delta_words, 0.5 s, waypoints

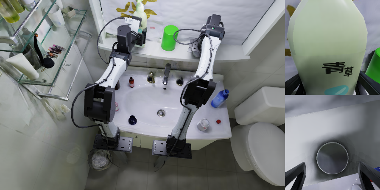R 322 656 631, 13 88 45, 96 -1 -27, 84. L -9 559 693, 36 9 93, 93 0 -36, 71. Camera 1031, 1 88 48, 100 -2 0

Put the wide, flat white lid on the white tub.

R right 5 down 18 away 13 tipaway 2 open 1 L down 13 near 2 ccw 1 open 27
